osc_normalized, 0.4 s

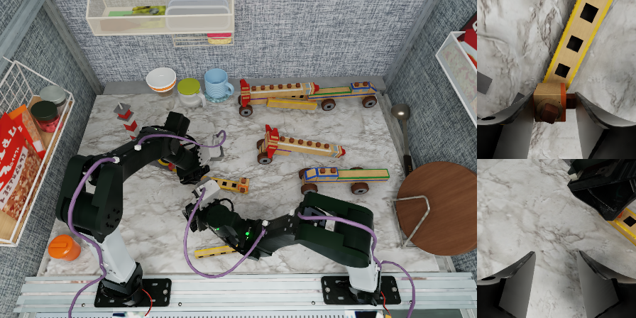R 222 155 68, 67 70 -24, 67 -72 -20, 49. L 340 152 41, 10 -49 -87, -98 -20 1, 43. Camera -117 3 859, 54 1 -84, -1 -100 -2

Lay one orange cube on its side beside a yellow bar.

[0.000, 0.000, 0.000, 0.000, 0.000, 0.000, -0.17, 0.005, -0.005, 0.000, 0.003, 0.005, 0.229, 1.00]
